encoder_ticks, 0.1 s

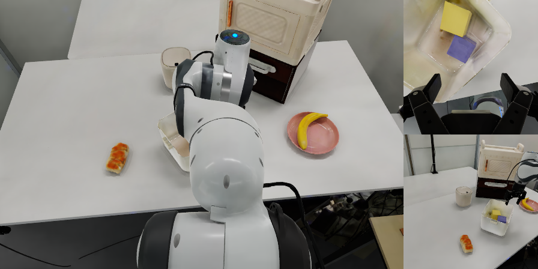R joints -8 -23 2 -138 5 117 7, 428 -27 191, 2 8 -100, -27 -96 -8, 89. Camera -123 36 944, 56 -1 -83, -3 -100 -1
1952,1781,2075,481,2107,3375,2133,89

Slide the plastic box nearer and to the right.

1925,1727,2108,434,2113,3379,2297,89
